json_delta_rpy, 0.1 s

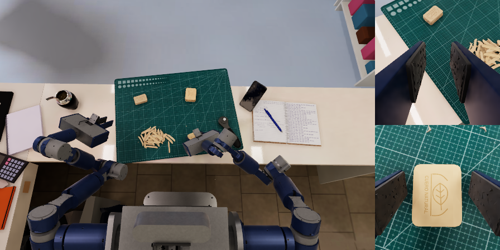R 413 -69 19, 45 22 -87, 44 -90 0, 64. L 425 300 177, 54 -35 -76, -50 -87 5, 24. Camera 70 -22 1127, 34 -1 -94, 1 -100 2

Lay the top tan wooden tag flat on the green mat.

{"right": {"position": {"x": 2.5, "y": 0.5, "z": 17.4}, "rotation": {"roll": 0.2, "pitch": -0.3, "yaw": -0.2}, "grip": 0.75}}
